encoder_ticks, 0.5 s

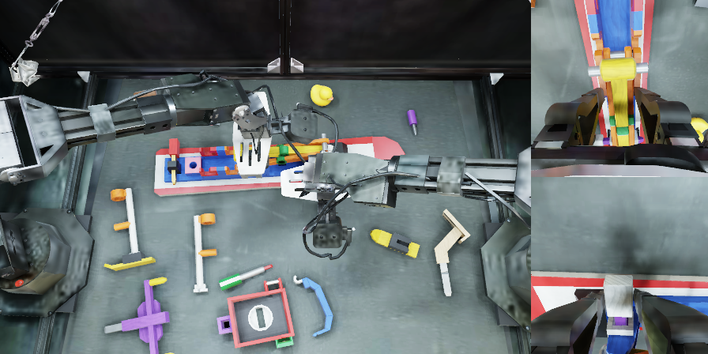R joints -15 18 11 -14 61 -99, 155 -79 51, 23 -7 -97, -2 100 -7, 24. L joints 27 22 1 -2 60 26, 204 48 74, 3 -13 -99, 100 2 2, 35. Camera -127 -7 849, 35 5 -94, 3 -100 -4
1877,2256,2170,1884,2742,924,24,2350,2298,2054,2022,2727,2345,35

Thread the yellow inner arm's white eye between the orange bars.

1869,2242,2205,1834,2696,894,12,2342,2302,2056,2021,2728,2346,35
